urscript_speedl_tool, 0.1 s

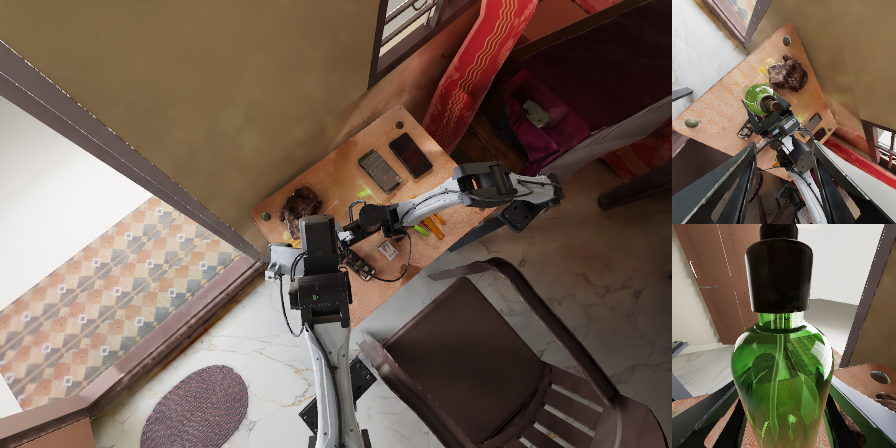R -58 860 151, -88 5 -48, -47 3 88, 65. L -35 687 133, -8 89 45, -1 -45 89, 60. Camera 958, 0 96 26, 100 0 0

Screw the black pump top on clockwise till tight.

speedl(in_tool([-0.047, 0.000, -0.005, 0.01, -0.08, 0.03]), a=5) # right
rq_move(192) # right
speedl(in_tool([0.011, -0.002, 0.031, 0.34, -0.03, -0.46]), a=5) # left
rq_move(98) # left
